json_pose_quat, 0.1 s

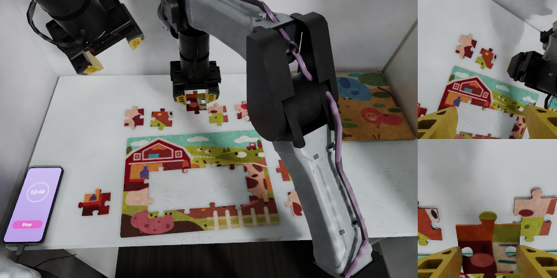R 418 -10 62, 0 -1 -100, 4 -100 1, 44. L 350 121 252, 39 -12 -91, 42 -86 30, 56. Camera -37 -8 571, 56 -4 -83, -5 -100 2
{"right": {"position": [0.418, -0.010, 0.062], "rotation": [0.003, 1.000, 0.022, -0.003], "gripper": 0.044}, "left": {"position": [0.350, 0.121, 0.252], "rotation": [0.111, 0.947, 0.244, 0.175], "gripper": 0.056}}

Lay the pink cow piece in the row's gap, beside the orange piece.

{"right": {"position": [0.419, 0.002, 0.050], "rotation": [0.004, 1.000, 0.015, -0.005], "gripper": 0.039}}
